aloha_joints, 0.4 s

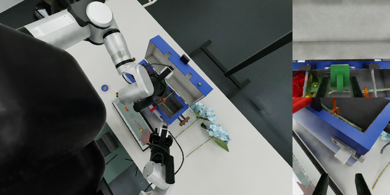R joints 11 -36 8 -121 -54 41 -129, 256 -188 139, 50 50 -70, 71 -71 0, 43. L joints -90 32 -87 -107 33 88 -22, 387 12 231, 60 6 -80, 10 -99 1, 31. Camera 202 -124 894, 12 18 -98, 82 -58 0
[-1.578, 0.566, -1.522, -1.867, 0.581, 1.535, -0.384, 0.36, 0.193, -0.628, 0.146, -2.103, -0.934, 0.720, -2.249, 0.49]

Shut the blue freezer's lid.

[-1.644, 0.585, -1.514, -1.930, 0.648, 1.577, -0.410, 0.68, 0.193, -0.628, 0.146, -2.103, -0.934, 0.720, -2.249, 0.50]
